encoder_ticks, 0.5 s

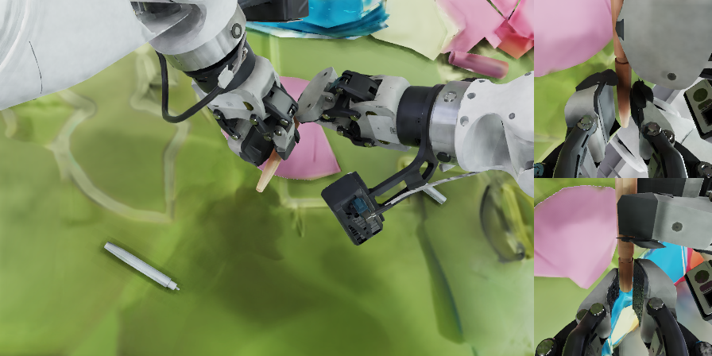R joints -1 -52 -24 -100 -103 -19 2, 428 3 74, 29 65 -70, 29 64 71, 12. L joints 24 -59 -13 -73 -23 2 -68, 380 34 74, -29 -65 -71, -28 -65 71, 10. Camera 137 222 699, 30 -26 -92, 3 -96 28
2037,1462,1778,910,874,1829,2076,12,2324,1373,1894,1212,1785,2066,1269,10

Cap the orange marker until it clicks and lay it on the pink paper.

2032,1464,1778,885,877,1824,2099,0,2313,1346,1895,1255,1787,2055,1259,0
